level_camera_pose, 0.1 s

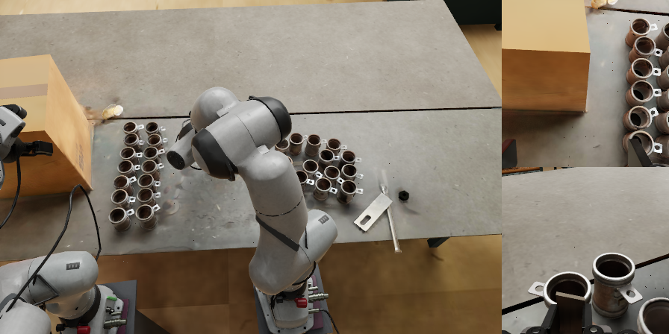R -119 1075 888, 34 46 82, 92 0 -38, 22. L -606 810 557, -6 89 46, 99 -1 15, 88. Camera 1193, 0 84 54, 100 0 0
R470769472534546582592500462022 L349703389494589546599499515088

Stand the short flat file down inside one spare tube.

R471769472534547582592500461000
